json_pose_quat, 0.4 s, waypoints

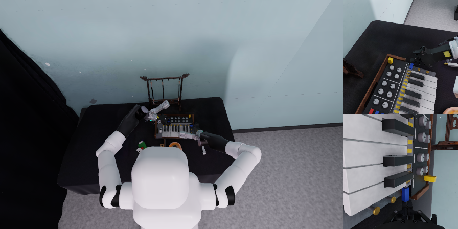R 579 -200 39, 81 16 -56, 57 -1 82, 1. L 567 2 133, 23 -67 -70, -95 -32 0, 29. Camera -148 -30 1257, 57 1 -82, -1 -100 -1
{"right": {"position": [0.579, -0.200, 0.039], "rotation": [0.274, 0.602, 0.648, 0.379], "gripper": 0.001}, "left": {"position": [0.567, 0.002, 0.133], "rotation": [0.225, 0.749, -0.539, 0.313], "gripper": 0.029}}

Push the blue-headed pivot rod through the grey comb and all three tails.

{"right": {"position": [0.579, -0.196, 0.039], "rotation": [0.274, 0.602, 0.647, 0.379], "gripper": 0.002}, "left": {"gripper": 0.030}}
